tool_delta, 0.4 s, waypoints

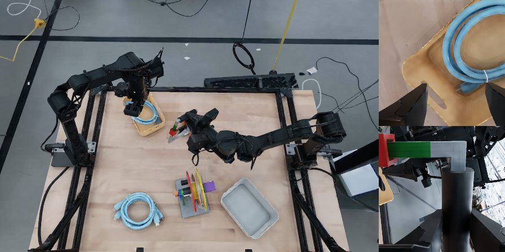R -3 747 382, -70 1 71, 29 -91 30, 20. L -198 875 486, -8 99 -14, 21 15 97, 46. Camera 1029, 0 91 42, 100 0 0

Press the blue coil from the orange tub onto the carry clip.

R500500500500500500480 L494502543499506479501
